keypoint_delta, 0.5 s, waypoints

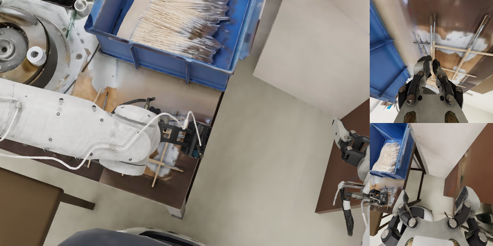R 301 713 167, 13 60 79, 99 2 -17, 120. L -68 964 225, 10 95 30, -28 32 -91, 2. Camera 996, 0 97 24, 100 0 0

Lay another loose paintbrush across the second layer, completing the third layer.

L501511502495505486503496512
